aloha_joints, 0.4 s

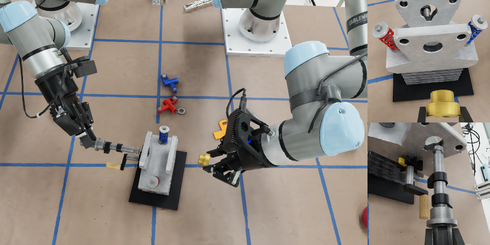R joints 84 -76 137 -197 -57 -87, 558 -157 166, 67 46 -58, 70 -13 70, 20. L joints -87 -115 -89 -78 58 111, 607 126 165, -15 -55 -82, -97 26 0, 34. Camera 866 18 799, -50 6 -87, 2 100 6
[-1.521, -2.009, -1.545, -1.355, 1.012, 1.934, 0.39, 1.465, -1.329, 2.389, -3.440, -1.002, -1.515, 0.23]

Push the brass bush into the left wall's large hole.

[-1.548, -1.998, -1.599, -1.248, 0.982, 1.802, 0.25, 1.465, -1.329, 2.389, -3.440, -1.002, -1.515, 0.10]
